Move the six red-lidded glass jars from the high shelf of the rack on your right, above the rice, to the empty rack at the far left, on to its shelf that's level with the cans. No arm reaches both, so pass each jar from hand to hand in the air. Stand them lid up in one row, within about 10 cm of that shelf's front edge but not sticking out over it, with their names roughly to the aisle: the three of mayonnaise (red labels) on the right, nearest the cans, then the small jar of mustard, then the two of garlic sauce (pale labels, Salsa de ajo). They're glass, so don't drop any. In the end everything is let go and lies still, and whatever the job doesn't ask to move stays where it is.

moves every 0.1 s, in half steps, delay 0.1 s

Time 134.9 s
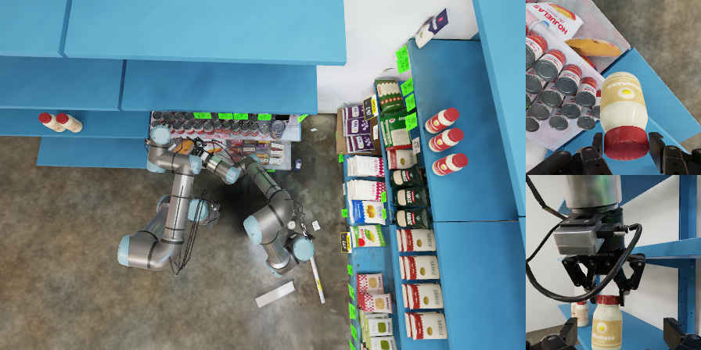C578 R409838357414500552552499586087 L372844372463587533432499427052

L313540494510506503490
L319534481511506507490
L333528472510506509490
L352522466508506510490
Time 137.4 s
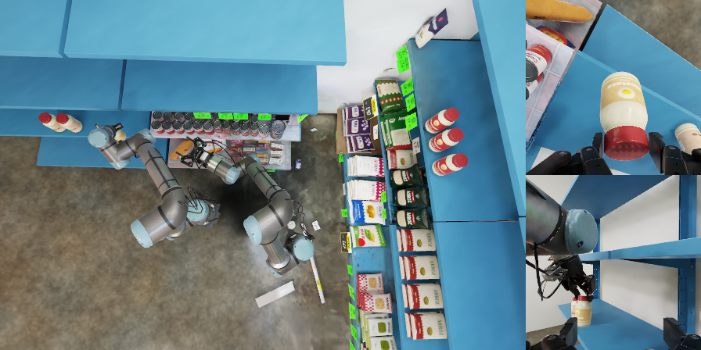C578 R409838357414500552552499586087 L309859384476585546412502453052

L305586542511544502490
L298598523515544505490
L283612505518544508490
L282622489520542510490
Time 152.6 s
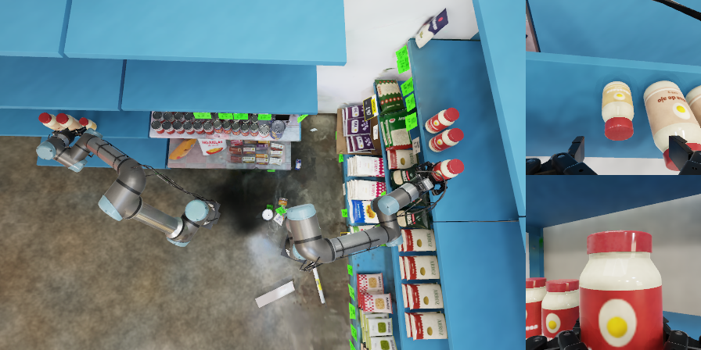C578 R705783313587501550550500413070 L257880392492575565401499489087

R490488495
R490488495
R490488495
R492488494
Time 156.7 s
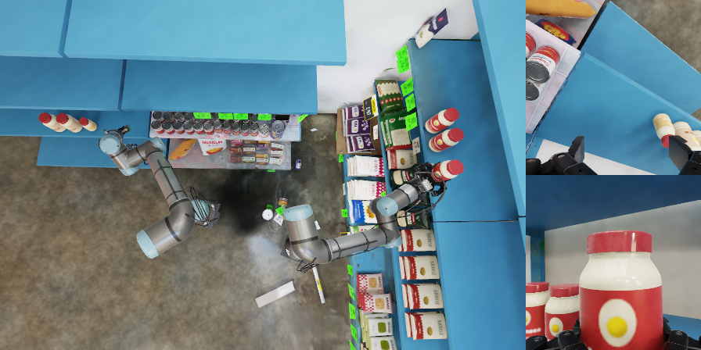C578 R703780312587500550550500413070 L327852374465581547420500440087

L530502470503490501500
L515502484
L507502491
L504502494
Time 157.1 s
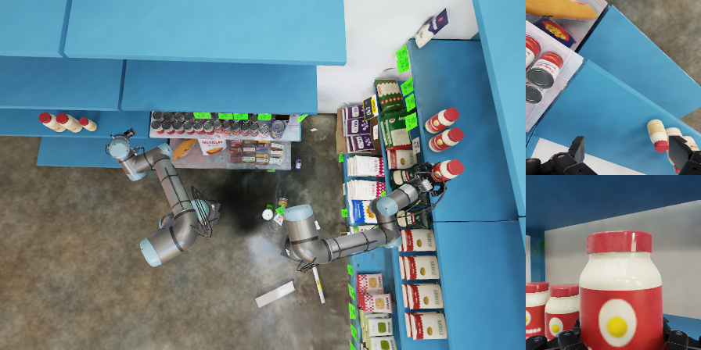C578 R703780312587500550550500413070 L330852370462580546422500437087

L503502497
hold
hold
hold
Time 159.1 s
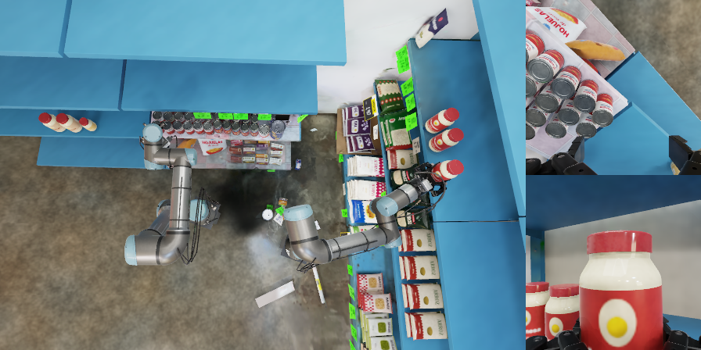C578 R703780312587500550550500413070 L377850374468590530431500428087

L641458443498488513500
L621454440504490518500
L602450440509492520500
L584448445514494521500
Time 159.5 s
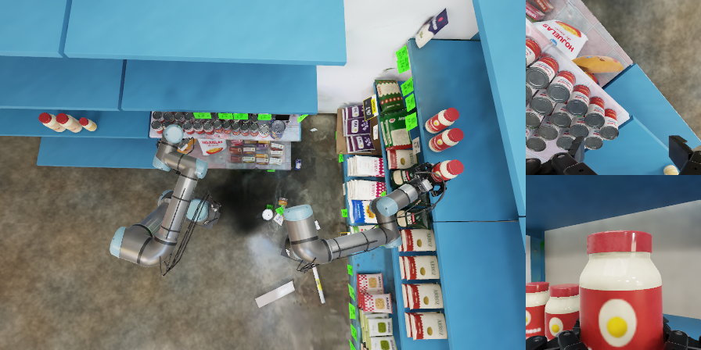C578 R703780312587500550550500413070 L393846367462588527435495424087

L568448452517498519500
L554450460521500518500
L542452468522502515500
L532456476522502513500
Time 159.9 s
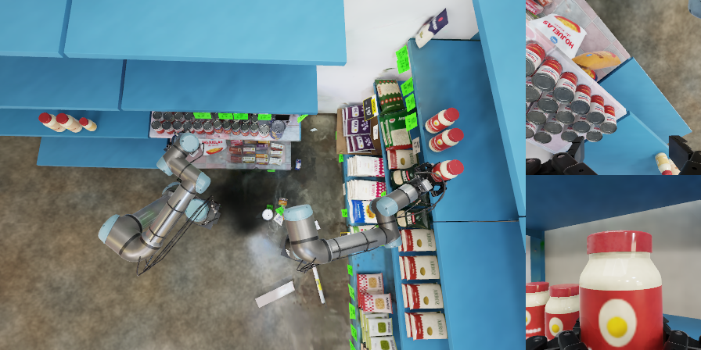C578 R703780312587500550550500413070 L401841362455583532436495423087

L524460483520504510500
L517468488517504507500
L512476492515504505500
L507484495510502503500
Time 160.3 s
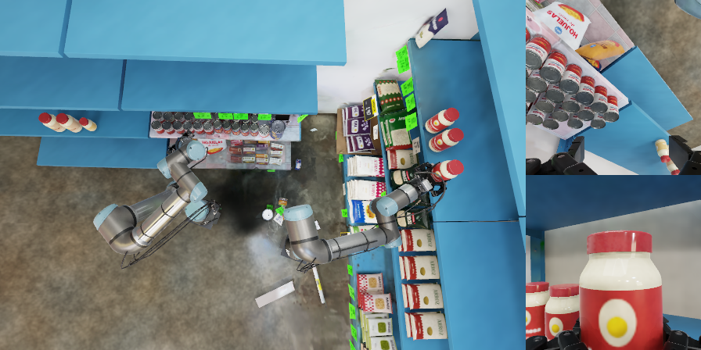C578 R703780312587500550550500413070 L404836360452578539435498424087

L506490498
L502494499
L502496499
L500496500
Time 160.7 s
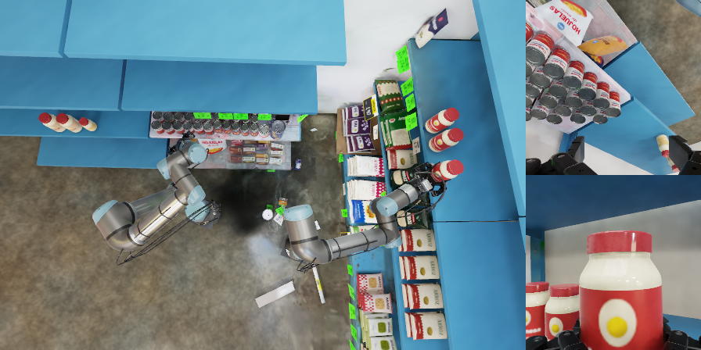C578 R703780312587500550550500413070 L405835359451576542435500424087

hold
hold
hold
hold
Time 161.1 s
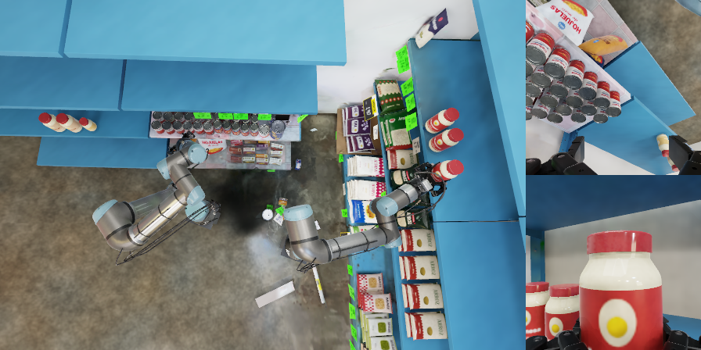C578 R703780312587500550550500413070 L405834359451576542435500424087

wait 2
R493506511500496500490
R470518542500490500490
R435536591500480500490
R386560645500466500490
R329584694500452500490
R352572663500460500490
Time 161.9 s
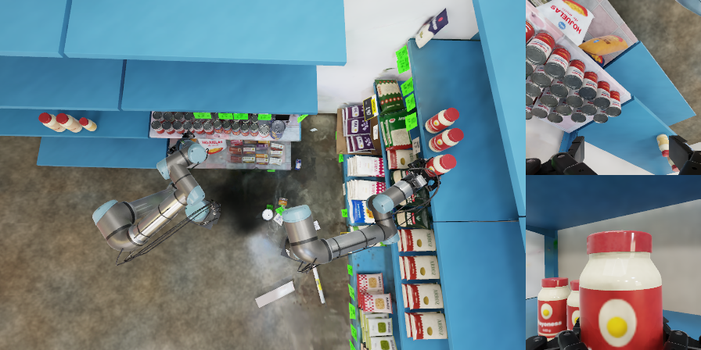C578 R694785324582500558558500418070 L405834359451576542435500424087

R301588687500450500490
R347568637500462500490
R284586662500452500490
R329566622500462500490
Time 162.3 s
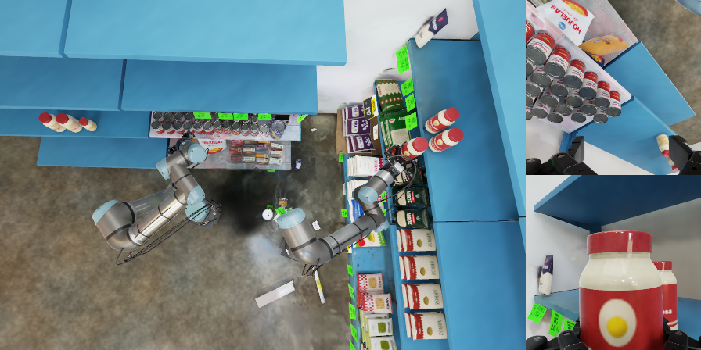C578 R675793342571500571571500429070 L405834359451576542435500424087

R256588644500448500490
R307568607500460500490
R229590622500446500490
R287570588500458500490
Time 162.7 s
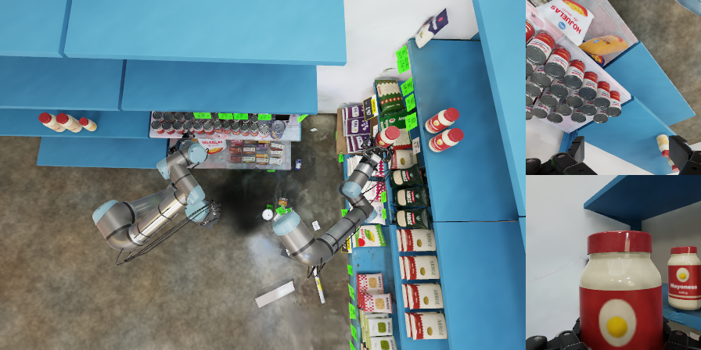C578 R647803360555500584584500445070 L405834359451576542435500424087

R210590591500444500490
R274570563500458500490
R201588553500444500490
R268568534500458500490
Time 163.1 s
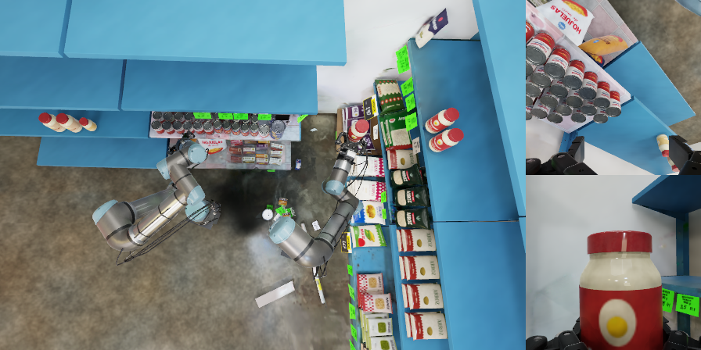C578 R617813370537500593593500463070 L405834359451576542435500424087

R202584517500446500490
R271564507500458500490
R214578485500448500490
R283560482500460500490
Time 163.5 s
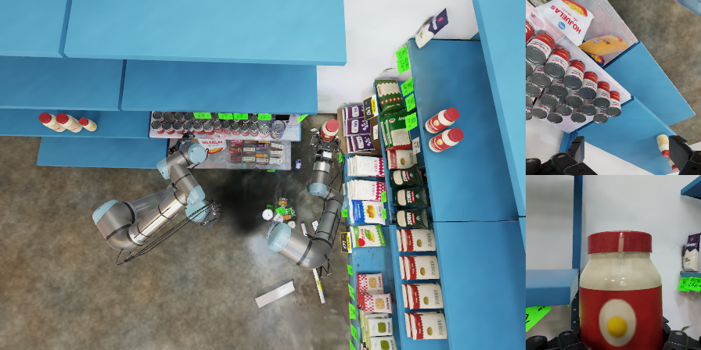C578 R589820372520500598598499480070 L405834359451576542435500424087

R236570456498450501490
R301554460498462501490
R269562436498454501490
R258564416500452500490
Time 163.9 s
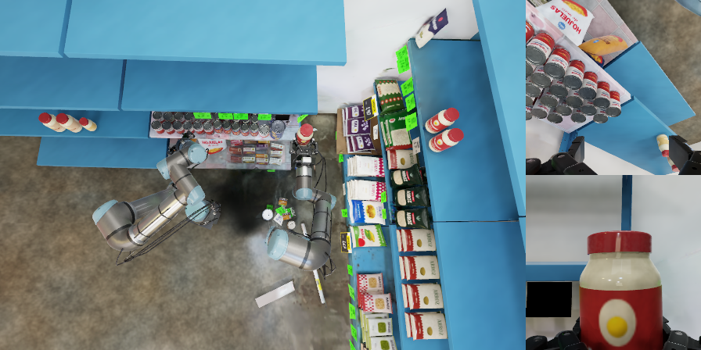C578 R557829368499500600600500501070 L405834359451576542435500424087

R307550429500462500490
R311550416500462500490
R338542420500466500490
R371534431500472500490
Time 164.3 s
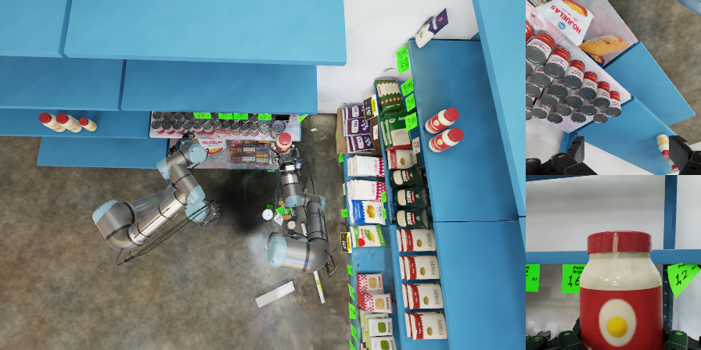C578 R532835359482500598598500518070 L405834359451576542435500424087

R412524451500480500490
R446516468500488500490
R471510483500494500490
R487506492
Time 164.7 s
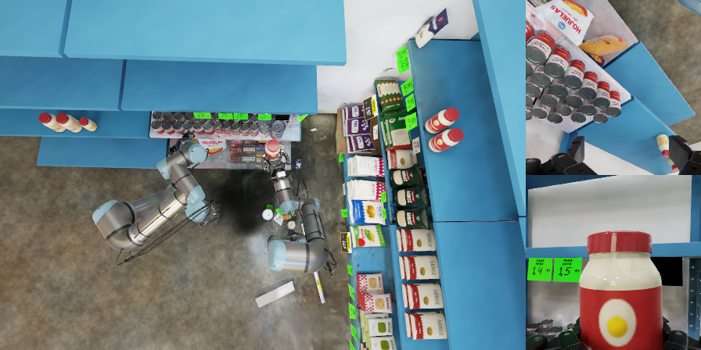C578 R522837353475500597597500525070 L405834359451576542435500424087

R492504496
hold
hold
hold
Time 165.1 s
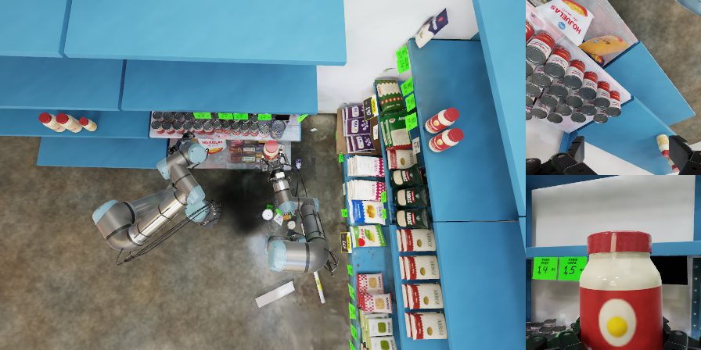C578 R521838352474500597597499526070 L405834359451576542435500424087

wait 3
R490498508500496500490
R455498529500488500490
R399498557500474500490
R330504584500460500490
R255518600500446500490
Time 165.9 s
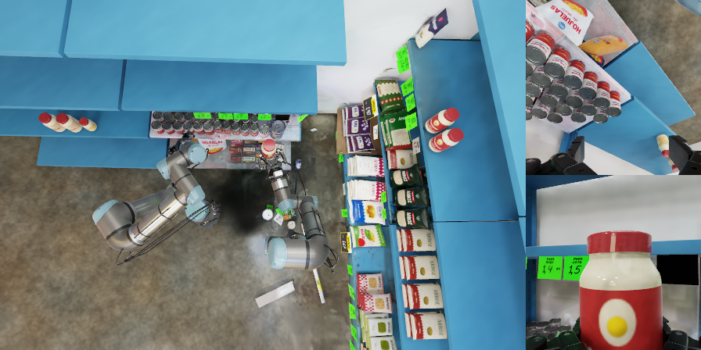C578 R514838357468500595595500532070 L405834359451576542435500424087

R289518581500454500490
R238538574500446500490
R300532548500460500490
R244552538500452500490
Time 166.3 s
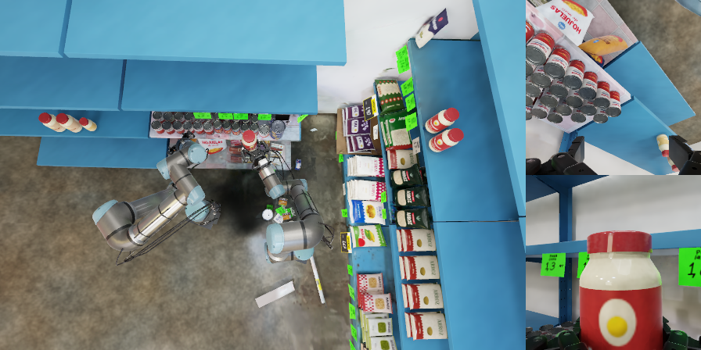C578 R489841366451500587587500549070 L405834359451576542435500424087

R302542524500464500490
R246564508500454500490
R303552500500464500490
R258572482500458500490
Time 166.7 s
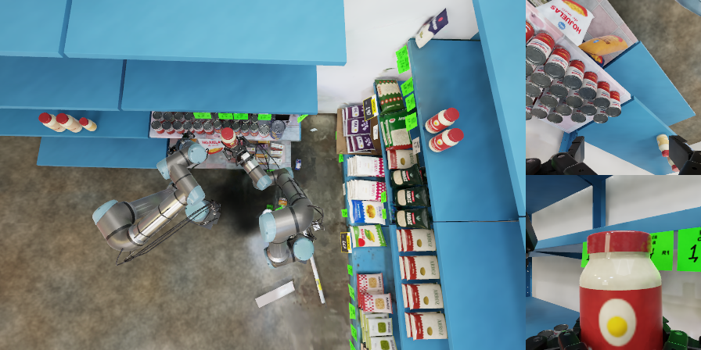C578 R463846370436500577577500564070 L405834359451576542435500424087

R241586463500454500490
R290572464500464500490
R297574453500464500490
R342560456500472500490
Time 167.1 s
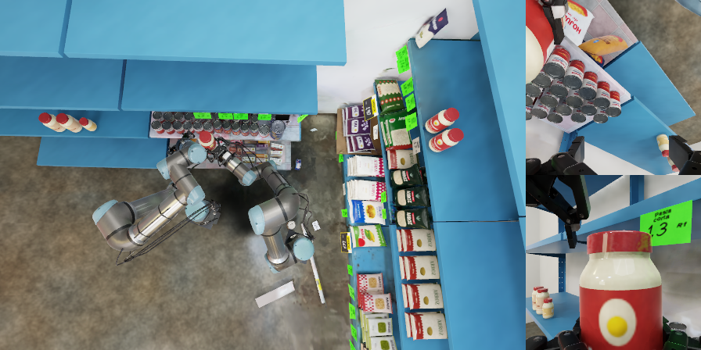C578 R432856366423500564564500577070 L405834359451576542435500424087

R391542467500480500490
R431526478500488500490
R462512488500494500490
R481506494
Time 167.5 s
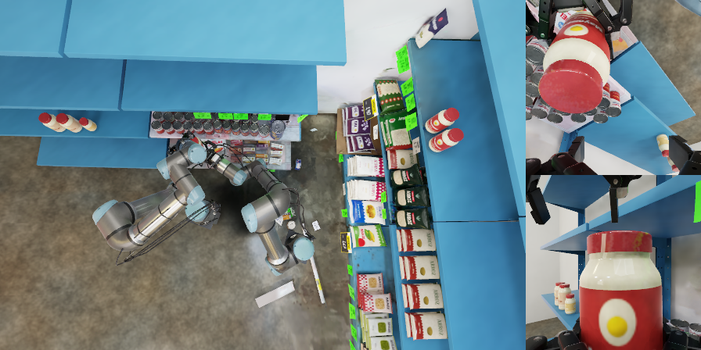C578 R419861363418500558558500582070 L405834359451576542435500424087

R490502497
R496500499
hold
hold
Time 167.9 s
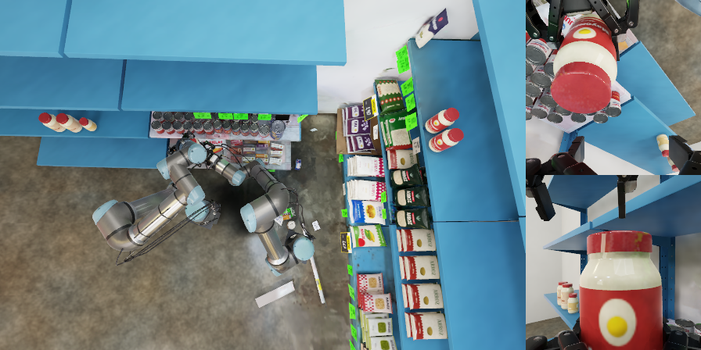C578 R418862362418500557557500582070 L405834359451576542435500424087

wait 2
R492496496
R483492493
R475490490
R468488488
R465486485
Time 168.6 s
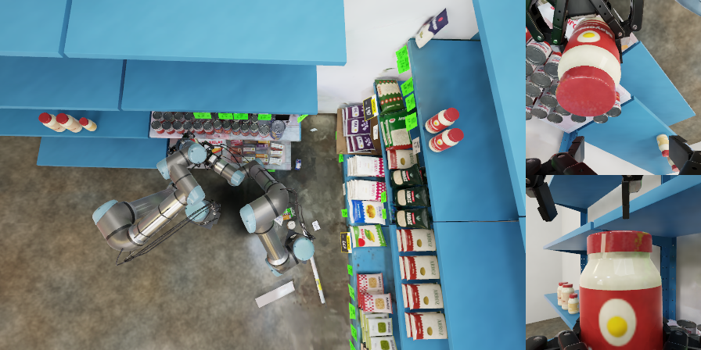C578 R416861362418501557557500582070 L405834359451576542435500424087

R463486486
R462486484
R465486485
R472490487
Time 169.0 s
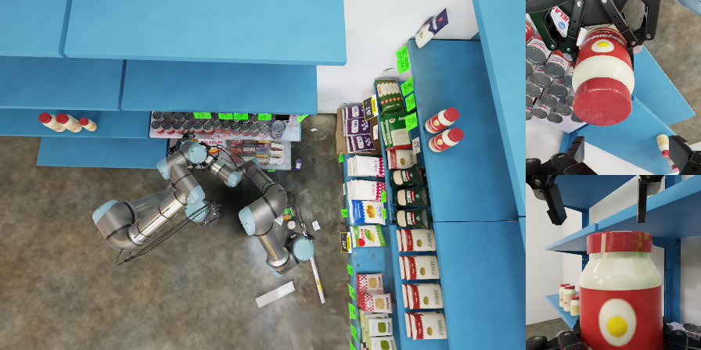C578 R412859360418500557557500582070 L405834359451576542435500424087

R473488490
R476488492
R476488494
R480486497
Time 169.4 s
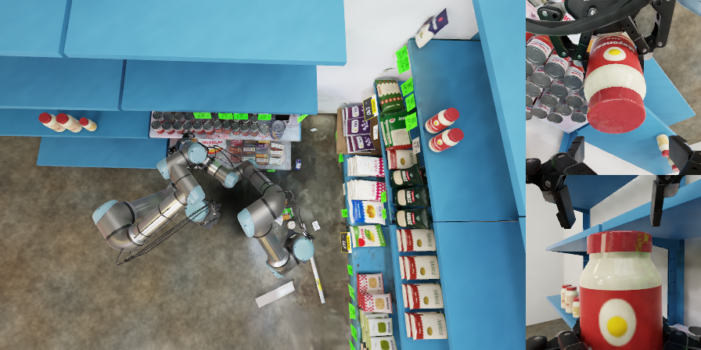C578 R408858359418500557557500582070 L405834359451576542435500424087

R483484500
R485484501
R486482503
R488482502
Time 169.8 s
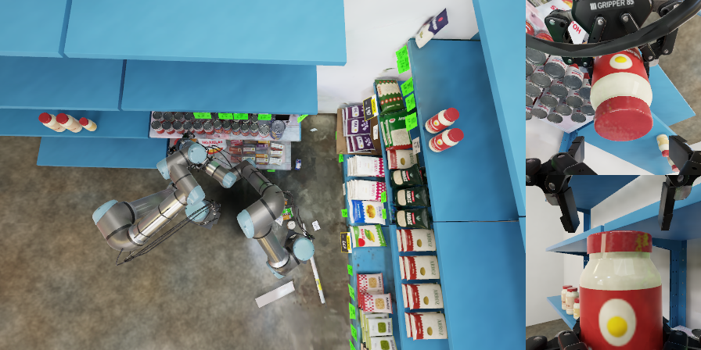C578 R406856359418501557557500582070 L405834359451576542435500424087

R491482503
R492482503
R494480502
R496482501
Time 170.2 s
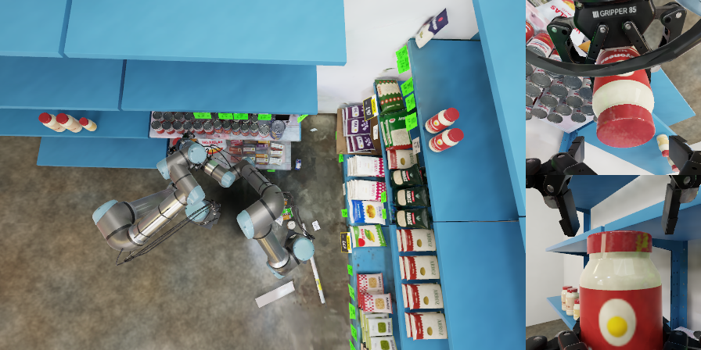C578 R405855359418501557557500582070 L405834359451576542435500424087

R497482503
R497484503
R498486501
R498486501
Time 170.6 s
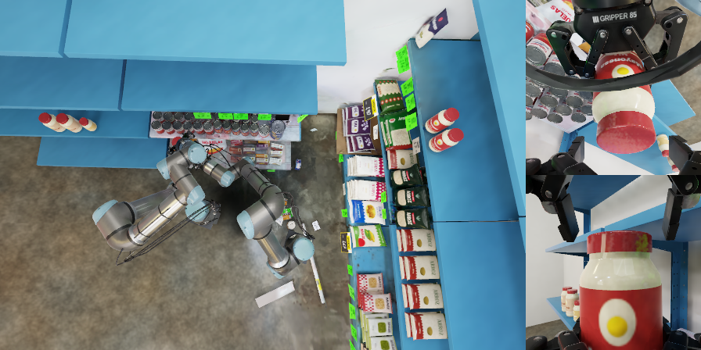C578 R404854360418501557557500582070 L405834359451576542435500424087

R498486501
R498486501
R498486501
R498486501
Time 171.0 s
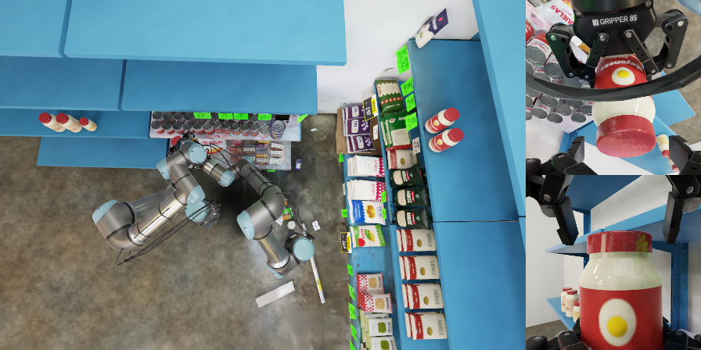C578 R404853360418501557557500582070 L405834359451576542435500424087

R498486501
R498486501
R498486501
R496486501
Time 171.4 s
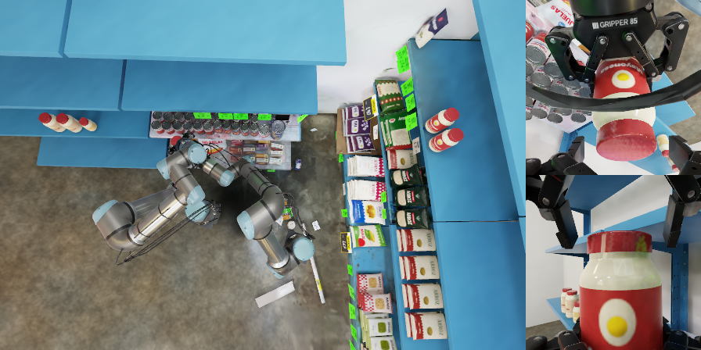C578 R403852360418501557557500582070 L405834359451576542435500424087

R498488501
R498488501
R500490500
R500492500 L500500500500500500460
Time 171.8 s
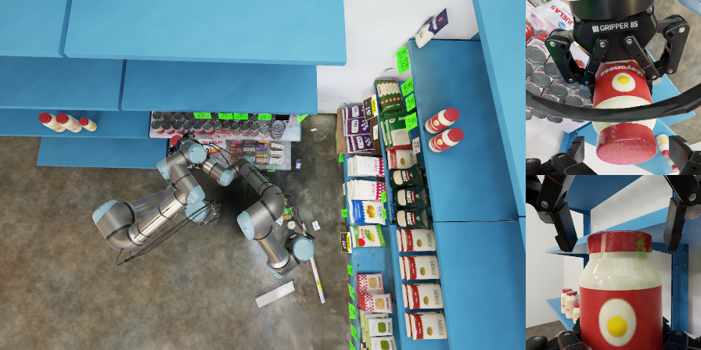C578 R403852360418501557557500582070 L405834359451576542435500424087

R500492500 L500500500500500500460
R500492500 L500500500500500500460
R502494499
R502494499 L500500500500500500460
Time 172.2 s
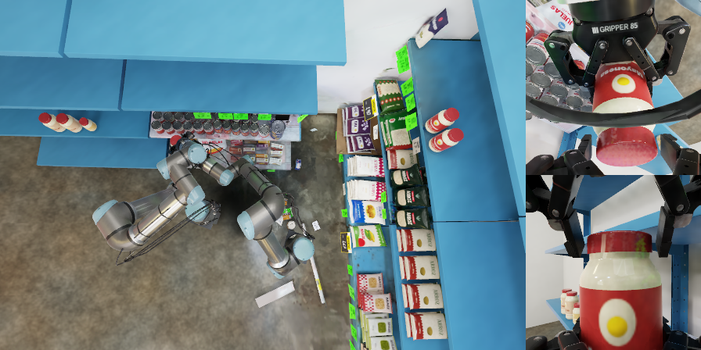C578 R403851360418501557557500582070 L405834359451576542435500424071

R502496499 L500500500500500500460
R502496499 L500500500500500500460
R502496499 L500500500500500500460
hold
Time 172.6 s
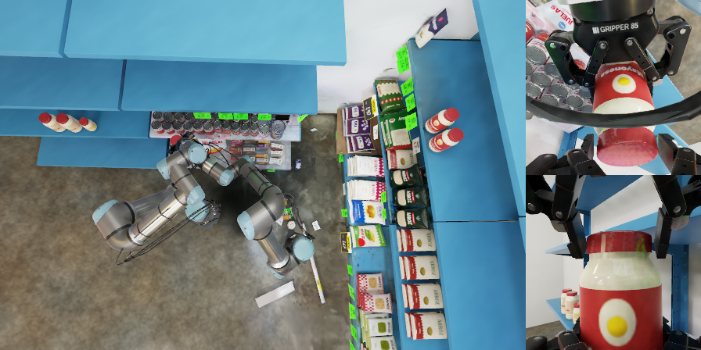C578 R403851360418501557557500582070 L405834359451576542435500424069

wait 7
R499498498500500500518
R497498499500500500518
R497498499500500500518
R497500499500500500518
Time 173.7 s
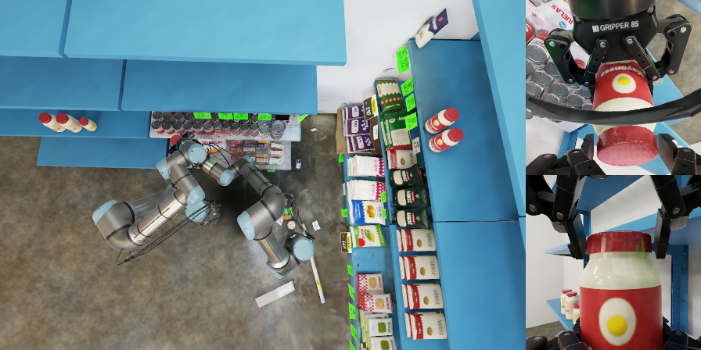C578 R403851360418501557557500582070 L405834359451576542435500424069

R498500501500500500518
R496514501
R497516503
R497516503
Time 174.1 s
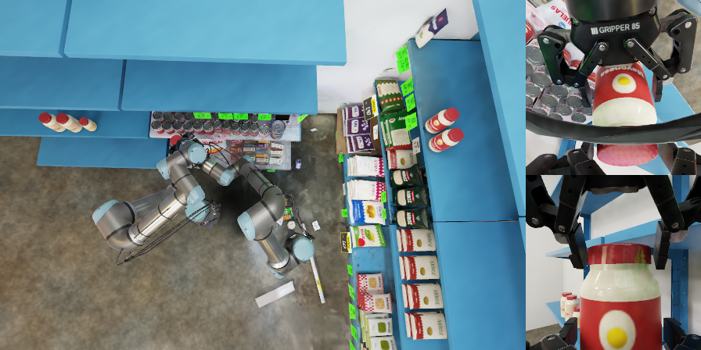C578 R404849360418499557557499582087 L405834359451576542435500424069

R497514503
R498512501
R498508501
hold
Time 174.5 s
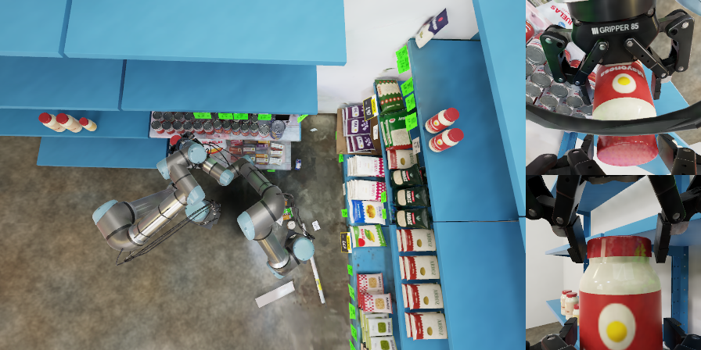C578 R403850360418501557557500582087 L405834359451576542435500424069

hold
R509490495 L493494505
R516484490 L486488509
R522476484 L480482516
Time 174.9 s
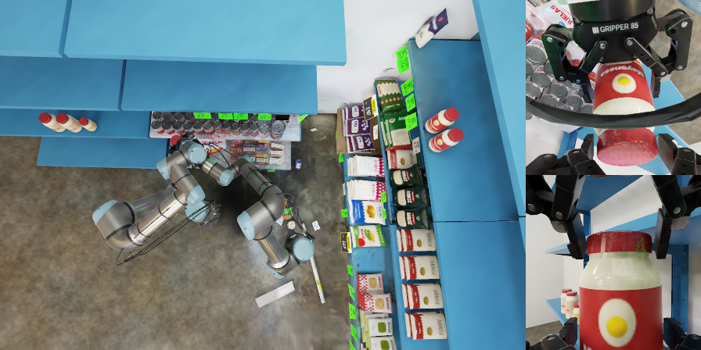C578 R403851360418501557557500582087 L404834359451576542435500424069

R529470481 L477476519
R531468479 L473474520
R532468478 L471472521
R526474482 L478478516
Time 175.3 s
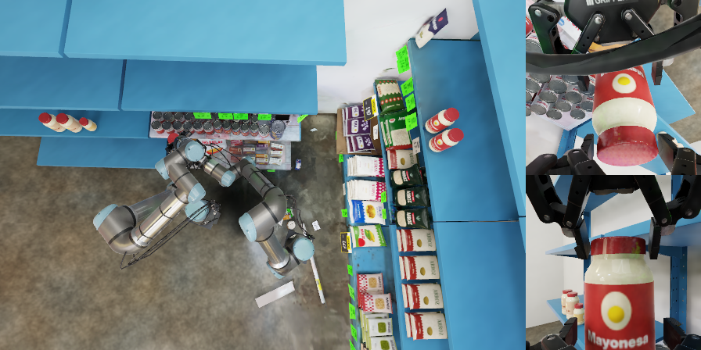C578 R406848358418501557557500582087 L401832362451576542435500424069

R517480488 L485484512
R510484492 L492490507
R507488495 L497494503
R505492496 L499496503
